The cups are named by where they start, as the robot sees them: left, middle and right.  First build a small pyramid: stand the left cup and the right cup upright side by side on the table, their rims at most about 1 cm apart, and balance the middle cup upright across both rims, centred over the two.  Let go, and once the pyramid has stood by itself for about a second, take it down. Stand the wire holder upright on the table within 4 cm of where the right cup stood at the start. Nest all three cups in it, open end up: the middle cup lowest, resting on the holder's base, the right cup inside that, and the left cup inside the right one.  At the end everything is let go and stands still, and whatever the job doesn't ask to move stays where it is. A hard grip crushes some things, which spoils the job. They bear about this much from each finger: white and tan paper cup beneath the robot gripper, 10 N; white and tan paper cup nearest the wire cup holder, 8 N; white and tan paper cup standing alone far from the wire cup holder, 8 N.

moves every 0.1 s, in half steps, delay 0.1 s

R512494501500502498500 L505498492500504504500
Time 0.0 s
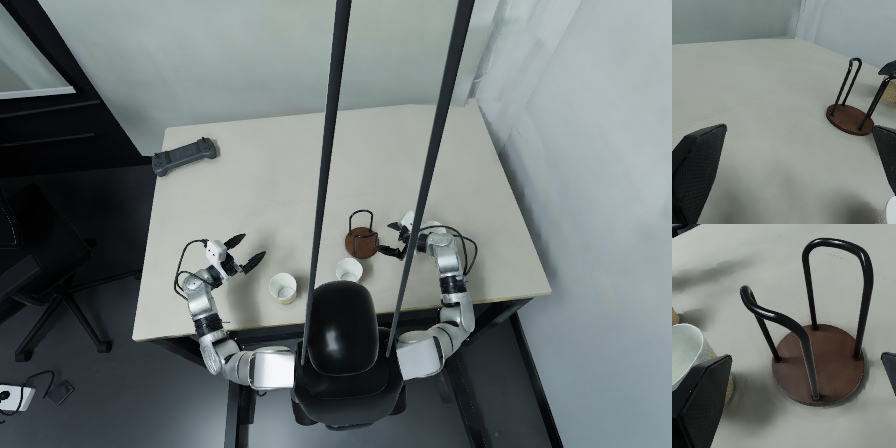C560 R529734375417539540549518585082e566721313 L444726365570509571571482432082e432726293

R522488504502506496500 L509496485498506506500
R552484508502514494500 L523504466497516514500
R575482510505520490500 L534510451496524520500
R607482513505532484500 L548514430498532526500
R625482514503540482500 L555516418500536530500
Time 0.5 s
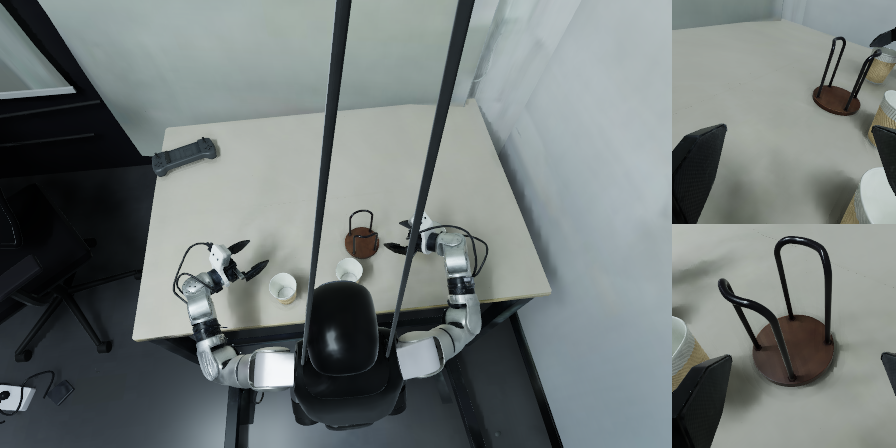C560 R539732376423543547557513581082e569719311 L447728359575517563566485426082e430725289

R627482514502542480500 L555514418504536528500
R621484512500542480500 L548508424508532525500
R602490508497536482500 L537506441509524519500
R584494505497530486500 L528504456507518517500e492486469
R550506508499520492500 L518508479505510510500e493488483
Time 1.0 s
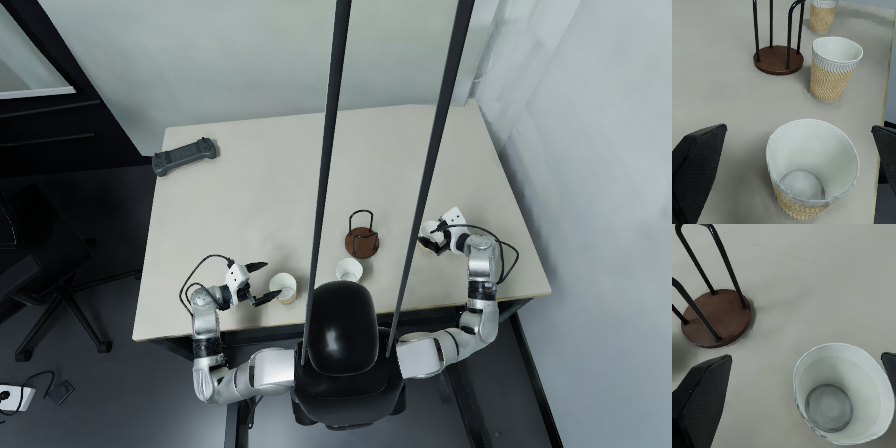C560 R562729377445552565578504563082e575714307 L457732342584531545549496413082e429725279

R525518508498512496500 L515516493502506504500
R509516507 L510510501
R506508502 L504506502
R504500502
R504500502
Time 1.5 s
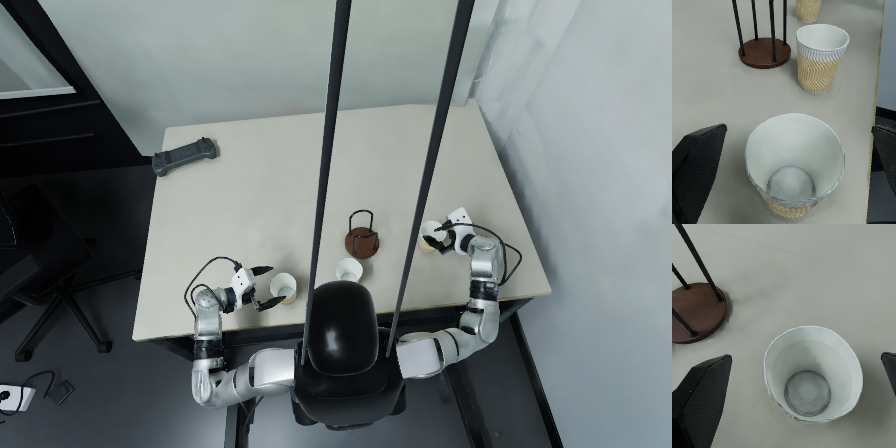C560 R566731378450554568582503557082e575714307 L460734341585534542545499410082e429724277

R504500500
R504500500
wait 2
R504508506 L504512504
R505518512 L507524509
R501534518 L513536509
R495544518 L515540509
R491540515 L513536507
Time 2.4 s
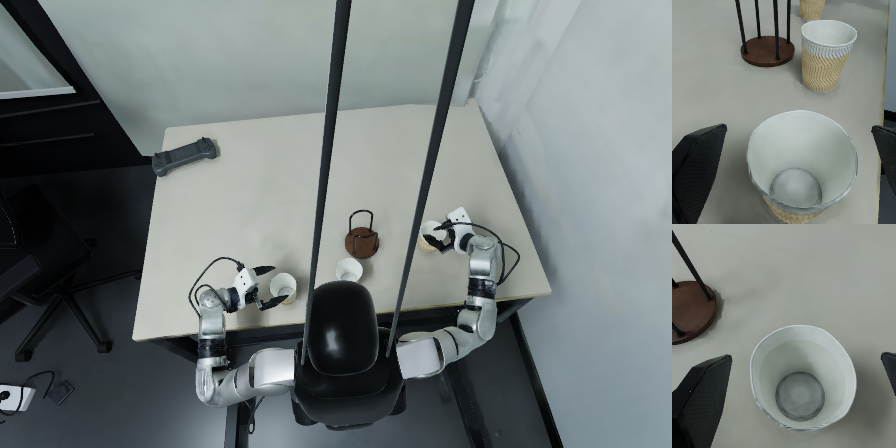C560 R566735381451554569582503557082e573715308 L461738342584532543545499411082e430726278

R493534513 L512530505
R495524510 L510522503
R495518508 L510518501
R496510506 L506510500
R496504504 L504506498
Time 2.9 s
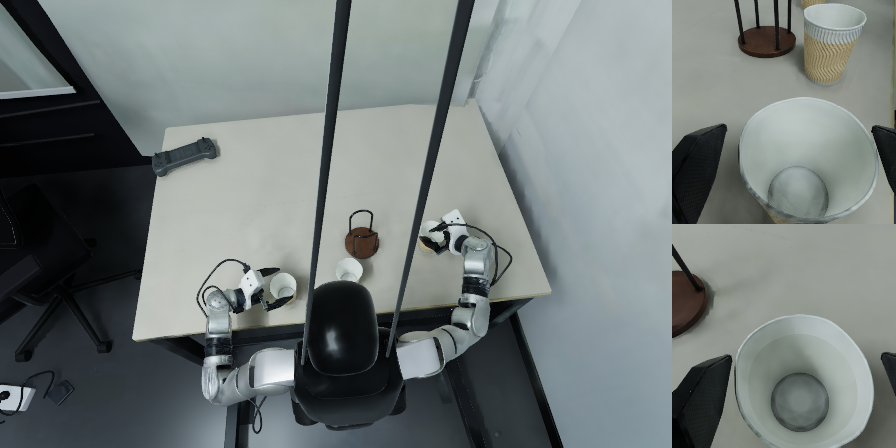C560 R565741383451554568582503557082e571717310 L463743343584533543546499411082e432728279

R496502502
R496500502
R496500502
R496500502
hold
hold
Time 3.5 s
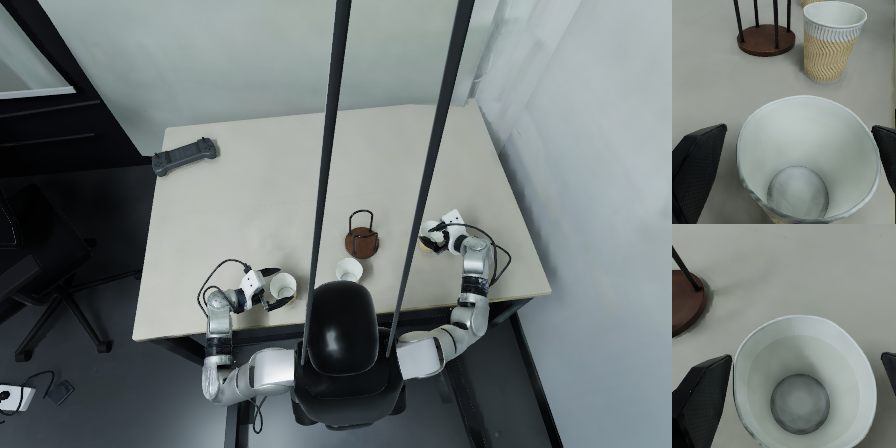C560 R565741383451554568582502557082e571717311 L463744343584533542545499411082e432728279

hold
hold
R500500500500500500487 L500500500500500500487
R500500500500500500487 L500500500500500500487
R500500500500500500491 L500500500500500500492
hold
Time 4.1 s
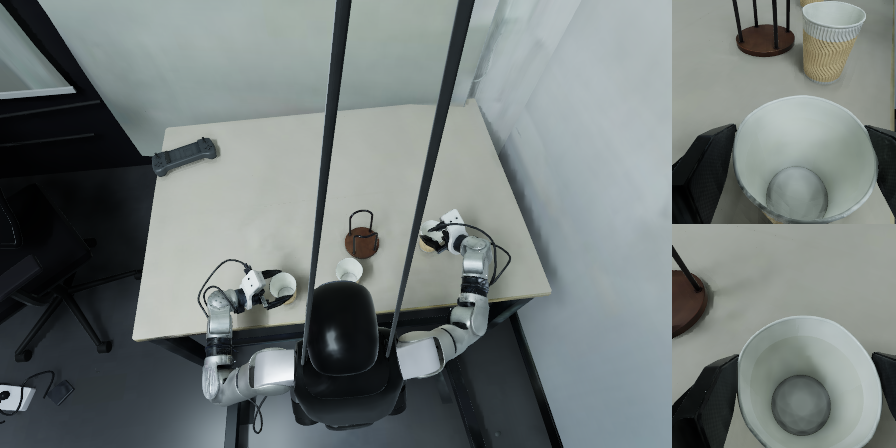C560 R565741383451554568582502557072e571717311 L463744343584533542545499411071e432728279

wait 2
R500482500 L500494500
R500466500 L500490500
R491456491500494500500 L500484500
R479454482500486502500 L498478500
R455442460502472502500 L498474502
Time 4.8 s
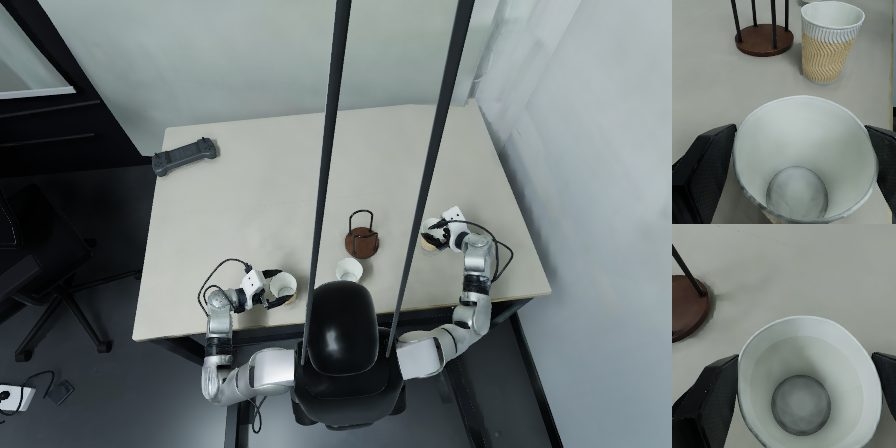C560 R564737383451555567581501558072e572715311 L463743343584534542545499411071e432728279

R438436443500460502500 L498472502
R412424427500446502500 L496476506502498498500
R396418421500438502500 L495478510502496498500
R376430424500436502500 L491484515502494498500
R365440431498438504500 L488488521502492498500
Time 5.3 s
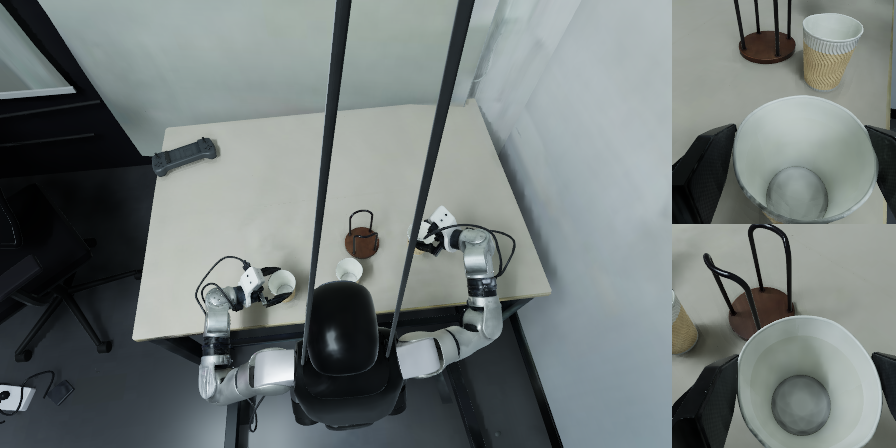C560 R549722371431555547556500583072e575710309 L463739344584534543546499411071e431727280

R352458442496440504500 L486494527502490498500
R352470448494444502500 L481500531500488498500
R351486456494448500500 L481502535500486498500
R353494462494452498500 L481504539498484500500
R352504472492456497500 L481500539498486500500
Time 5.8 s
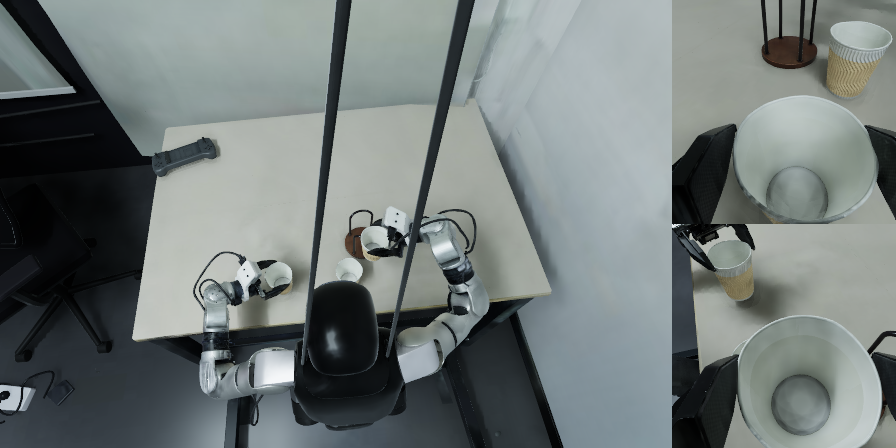C560 R516711361416552513515499599072e568707320 L460739350581533549552499415071e431727283

R351510476492460495500 L481500537498486500500
R369530487494470496500 L483498533500488500500
R384544497496478496500 L486498529500490500500
R417562507498494498500 L488500523500492500500
R445572516500506498500 L492502519500492500500
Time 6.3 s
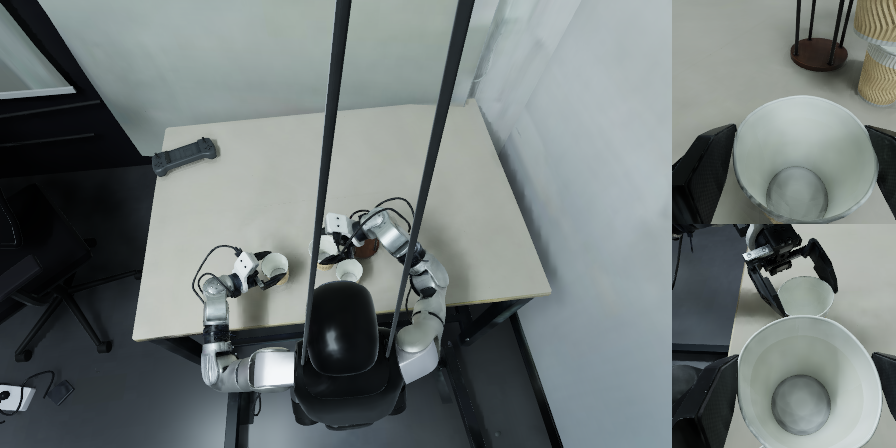C560 R485715356416553487486503599072e549708332 L457738357576533556560499420071e431727287

R474588522502518498500 L499506514
R484596525502524498500 L505508510
R488582521504522500500 L509512507
R487564517504516500500 L510510505
R483542511504508500500 L508508505
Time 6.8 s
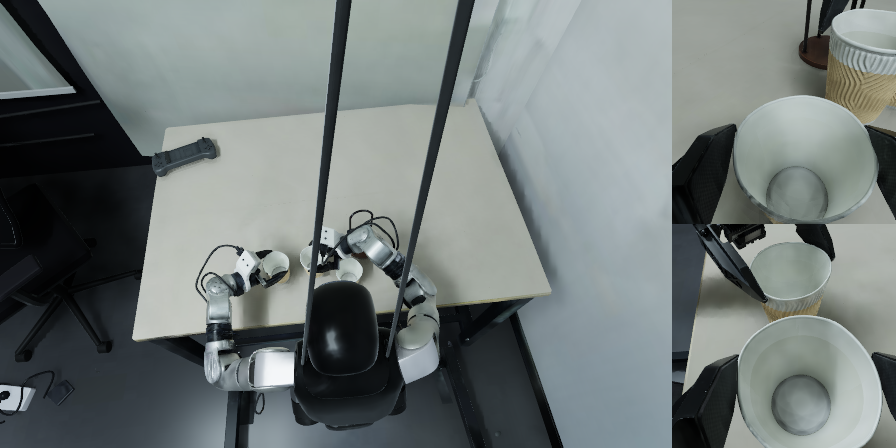C560 R479734360416554498499503600072e545718329 L458741358575533558562499421071e432728288

R478532504 L506506504
R484516501 L502502502
R492508499
hold
hold
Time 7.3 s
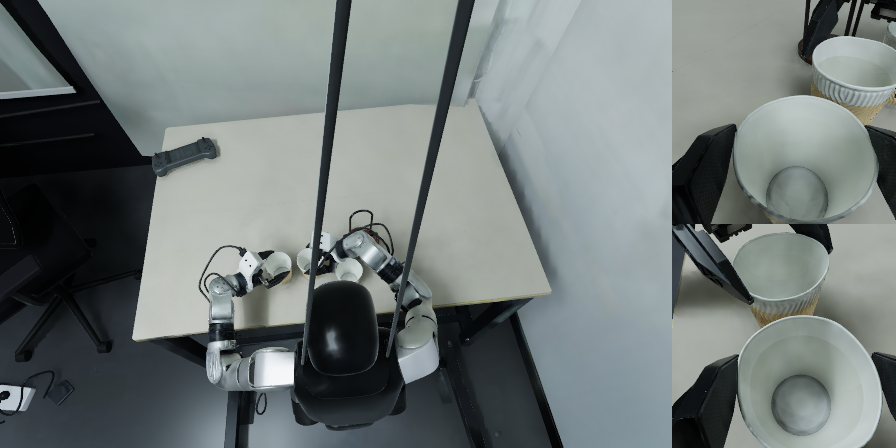C560 R477739361416554500502502600072e542720328 L459742359574533558562499421071e433729288

hold
R496500498
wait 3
R494504498 L502504502
R490508497 L504510500
R492512499 L504512500
R496512502 L504514498
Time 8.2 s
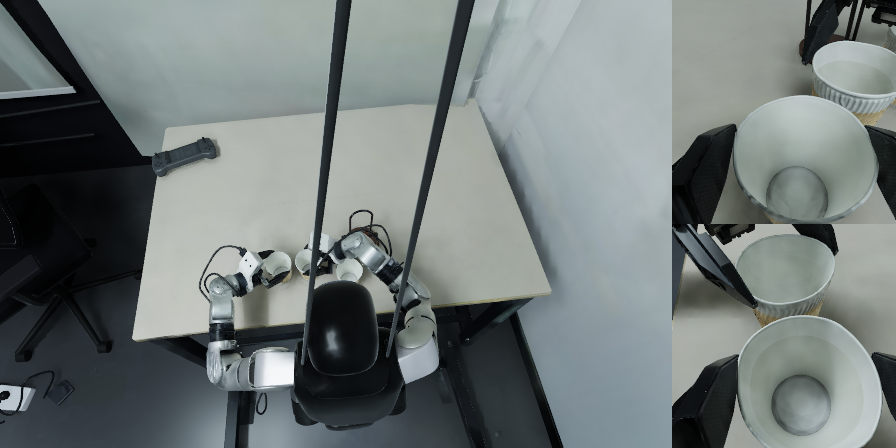C560 R475740360416554500502502600072e542721328 L459742359574533558562500421071e433729288

R498508500 L502512498
R498504500 L502508498
L502506498
L502506498
L502506498
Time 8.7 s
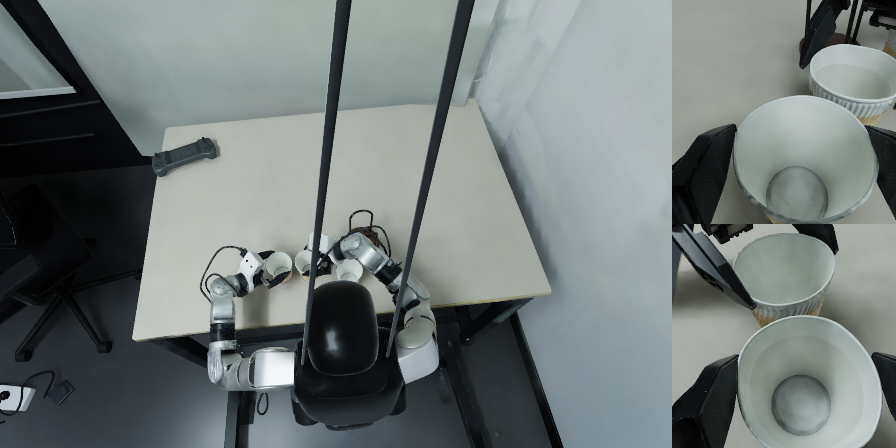C560 R475741360416554501502502600072e541721327 L459743359574533559562500421071e433729288

L500506498
hold
hold
hold
hold
R500500500500500500511 L500500500498500500511
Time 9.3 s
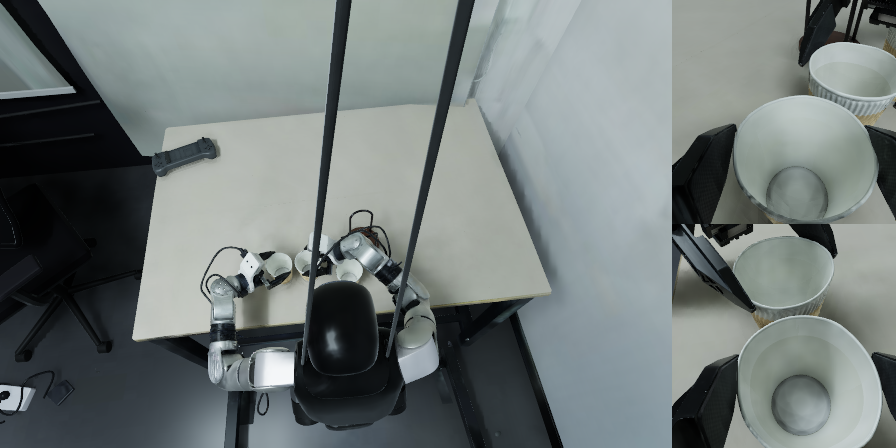C560 R475741360416554501502502600072e541721327 L459744359574533558562499422071e434729288

R500498500500500500511 L500500500498500500511
R502484500500500500508 L500490498498500500507
R504468498 L498480500
R510452499 L496462498
R512444497 L494450498
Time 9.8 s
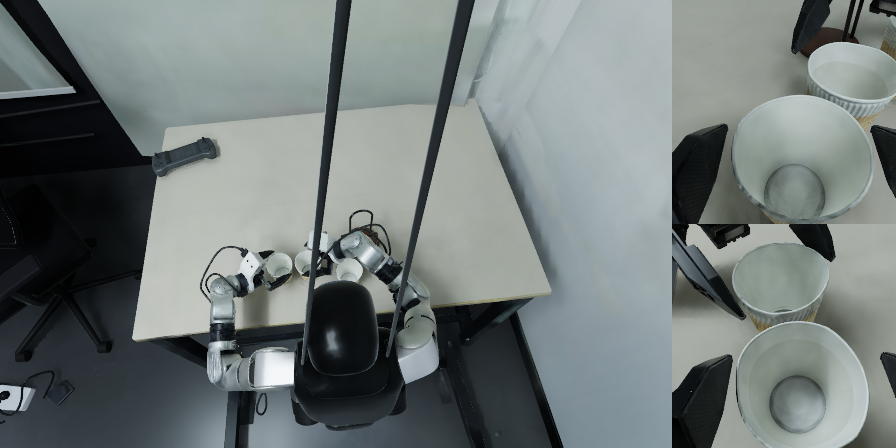C560 R476738361417555501502501600082e542720328 L459743358574535557562499421081e433729288

R529452488497498510500 L492446499504498498500
R546464480499498518500 L488450501504496496500
R578472472500502528500 L474458504507488493500
R597466466501502534500 L459462509509480491500
R607464470505506533500 L445460510511472489500
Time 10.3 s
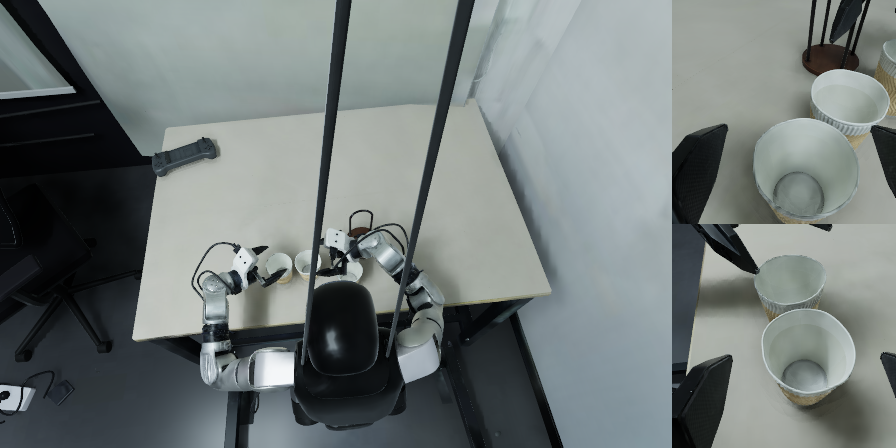C560 R487733358412547502504503600082e551721324 L456735358572533561565499424081e431726287

R602464474508508531500 L439454511511470489500
R585476485506510523500 L443454509511472491500
R571486492507510517500 L449456508511474491500
R536498499505506508500 L461464507508480495500
R510510501504502504500 L469472506506484496500
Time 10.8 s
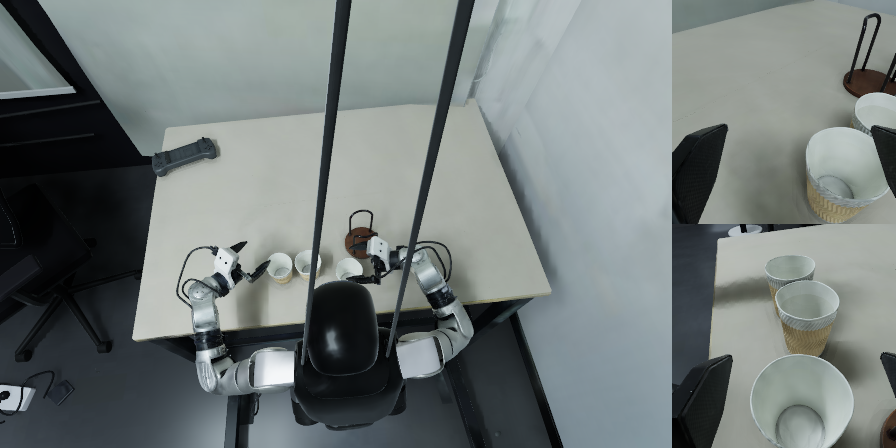C560 R507730354406532510511502599082e565725309 L445728360560525576579499438081e430726284

R498510502 L484482503504492496500
R502512500 L492488501
R504508498 L496492500
R504506496 L498494500
R504506496 L498494500
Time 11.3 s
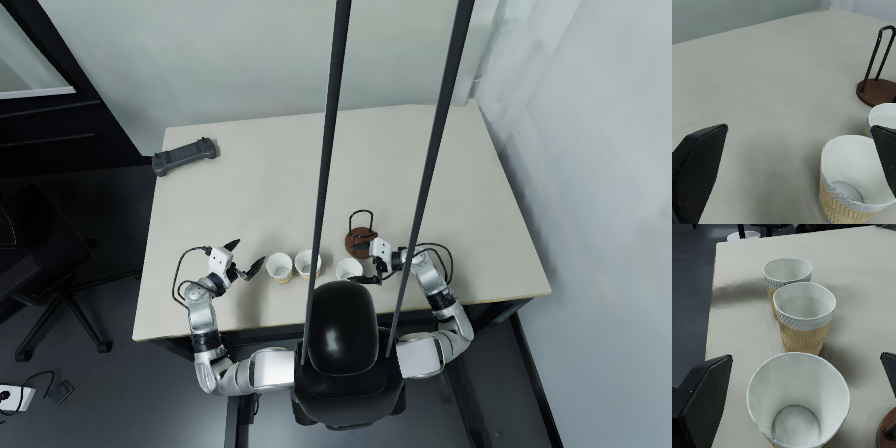C560 R507731354405530510511500599082e565726308 L442726361556523580582500442081e430726284

R504506496 L498494500
R502504498 L498496500
hold
hold
hold
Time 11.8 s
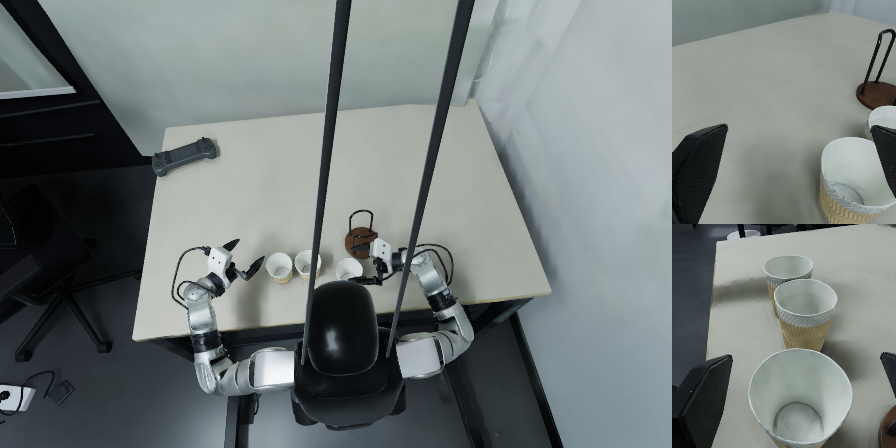C560 R507731354405530510511501599082e565726307 L442725361556522580582499443081e430726284

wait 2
R496514500
R492528499
R488538501
R484540501
R484534503
R486528503
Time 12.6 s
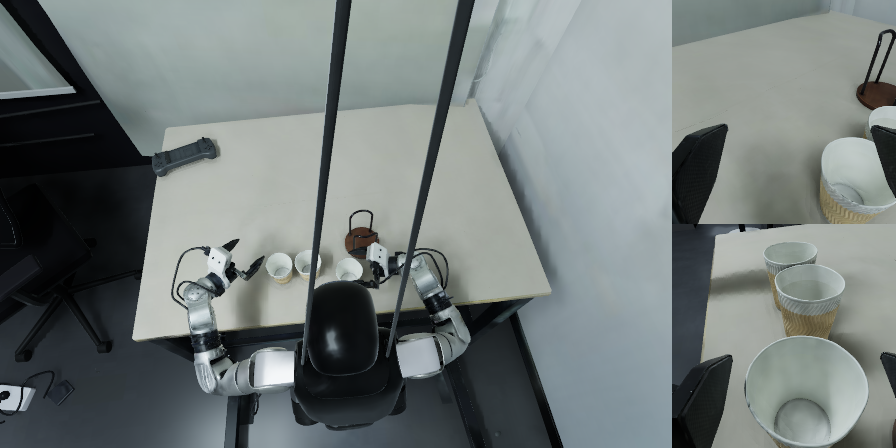C560 R505737353405530510511501599082e564728306 L442725361556521580582499443081e430726284

R490522501
R492516501
R494510500
R496504500
hold
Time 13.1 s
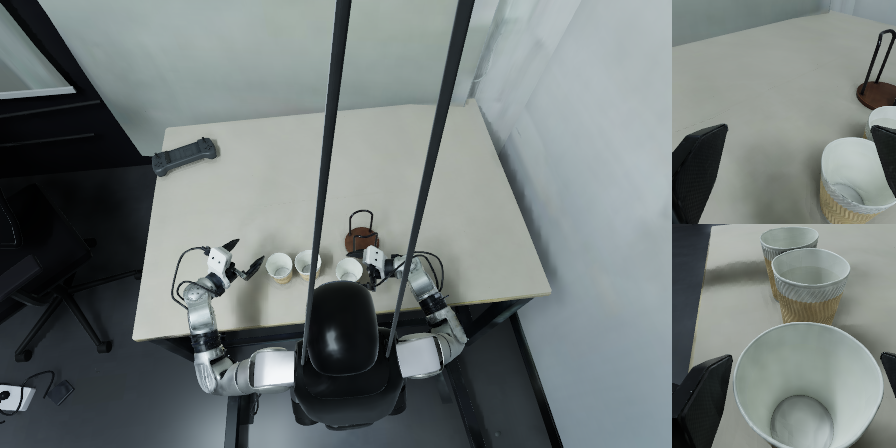C560 R504742354406531510511501599082e562730306 L442725361556521580582499443081e430726284

hold
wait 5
R498500500500500500488
R500500500500500500488
R500498500500500500492
hold
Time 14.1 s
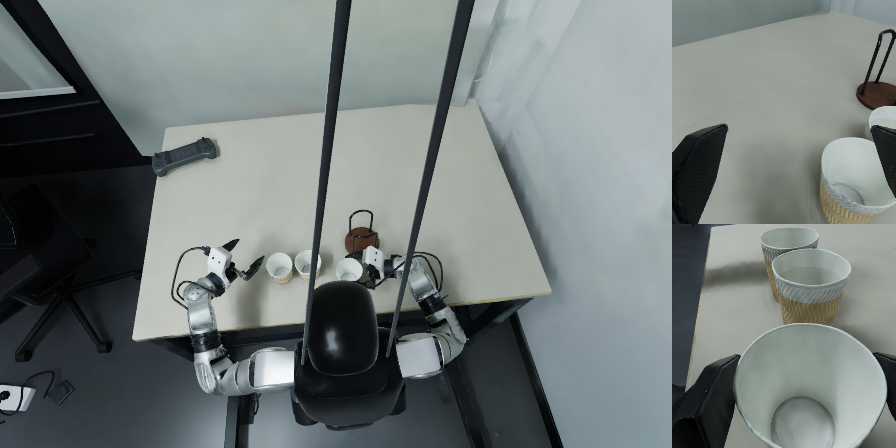C560 R503742354405531510511501599071e562730306 L442725361556521580582499443081e430726284

hold
hold
hold
R500486502
R500472502
R496452504
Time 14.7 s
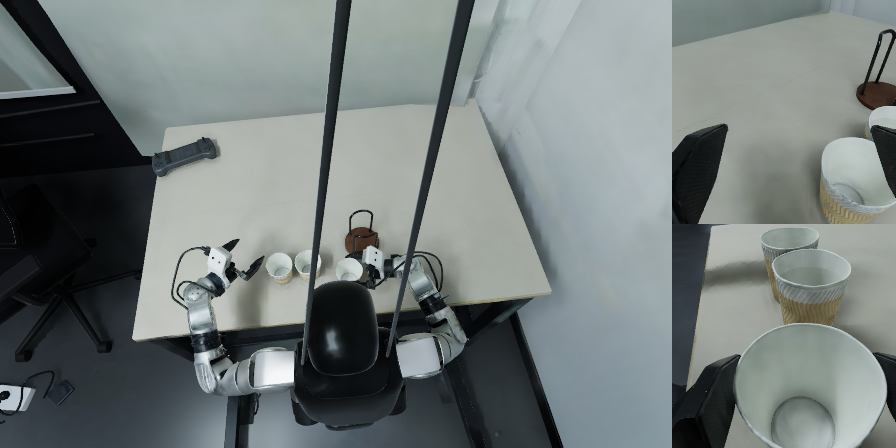C560 R503741354406531510511501599071e562730307 L442725361556521580582499443081e430726284

R494442504
R485420509
R481404515
R467404515
R459416515494500502500
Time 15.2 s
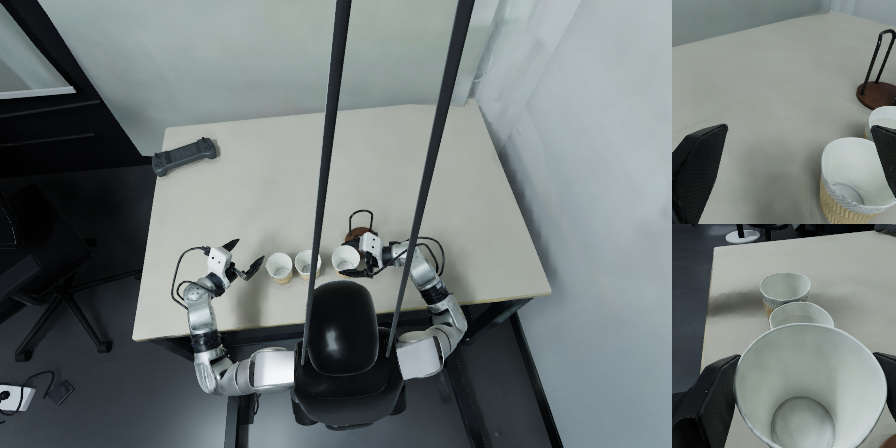C560 R500724356405531511511499599071e561725314 L442725361556521580582499443081e430726284

R435444513494500502500
R417466511
R395496508494500498500
R387510509
R397514510496504496500
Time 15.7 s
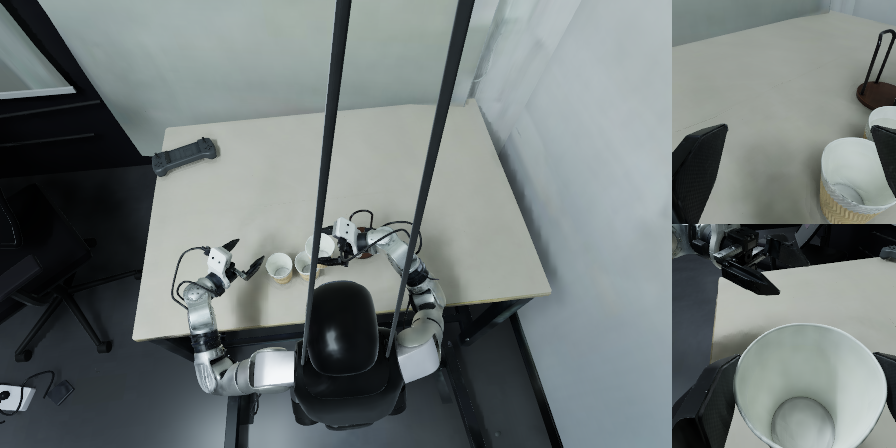C560 R482713357405529508508501600071e550720326 L442725361556521580582499443081e430726284

R413510511498506496500
R439508511500506496500
R457508511
R479518508
R488522503
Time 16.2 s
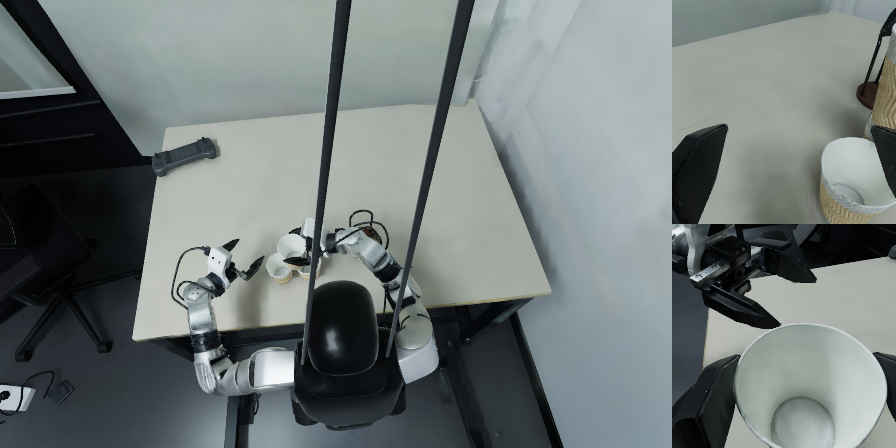C560 R467715359405531509511503599071e537719329 L442725361556521580582499443081e430726284

R496516502
R496506502
R496500502
R496500502
R496498502
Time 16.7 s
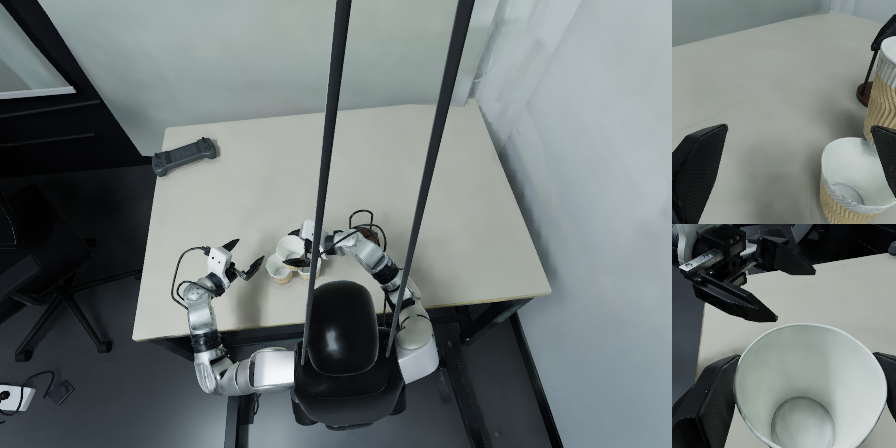C560 R466718359406531510511502599071e537720328 L442725361556521580582499443081e430726284

hold
R496498500
hold
hold
hold
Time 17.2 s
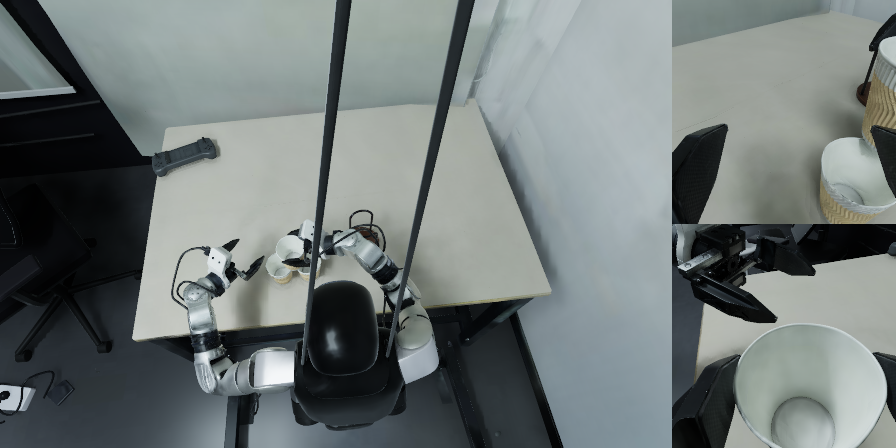C560 R466718359406531510511501599071e536720328 L442725361556521580582499443081e430726284

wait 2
R500506500
R500512500
R500514500
R502516500
R502510500
R502506498
R502504500
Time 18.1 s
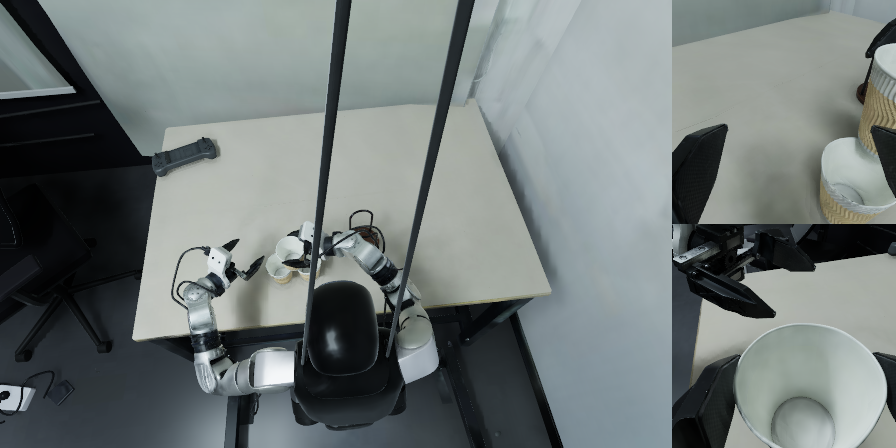C560 R466720359406531510511501599071e537721328 L442725361556521580582499443081e430726284

R502504498
R502504498
R502504498
hold
hold
hold
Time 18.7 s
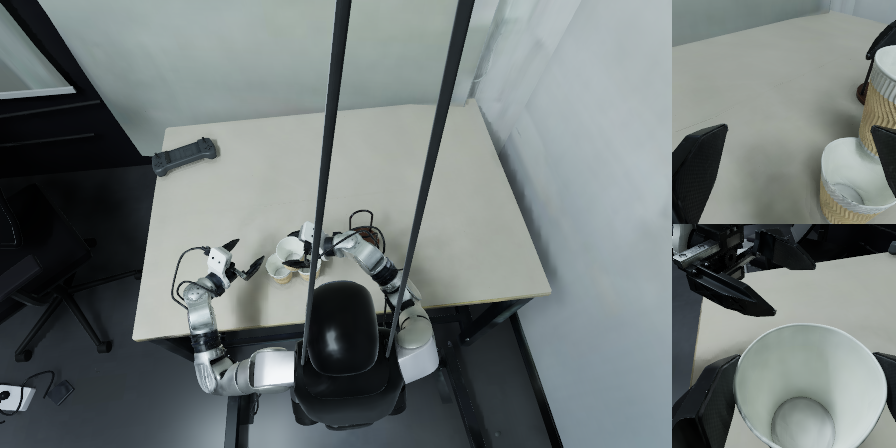C560 R466720359405531510511501599071e537721328 L442725361556521580582499443081e430726284

R500500500500500500511
R500500500500500500511
R502484500500500500508
R504468500
R508454501
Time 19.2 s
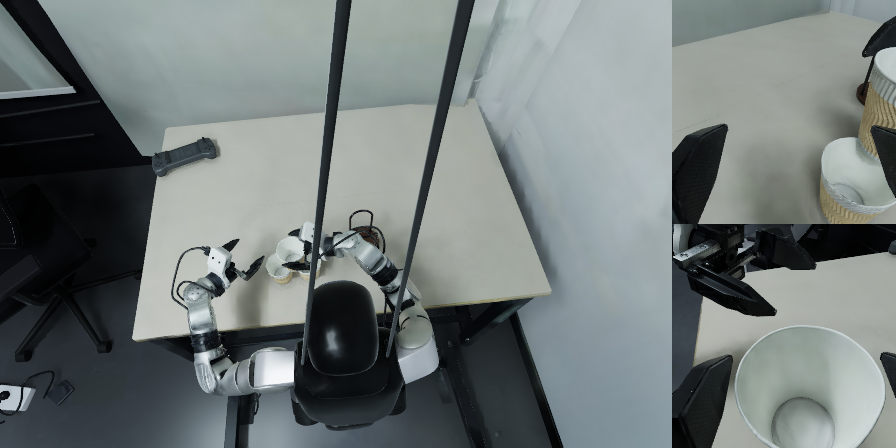C560 R466719359406532511511501599082e537721328 L442725361556521580582499443081e430726284

R510446499
R530460498499502508500
R550474500499504514500
R582492501501514518500
R602500502505522518500
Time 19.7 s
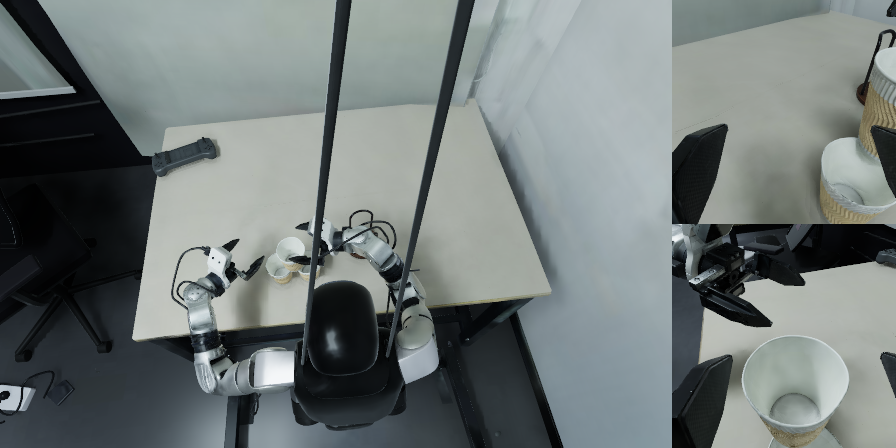C560 R473713360405528514515502599082e541720327 L442725361556521580582499443081e430726284

R624508506507540515500
R636510511507552511500
R641516513506562504500
R645522518504566500500
R639536523502570496500
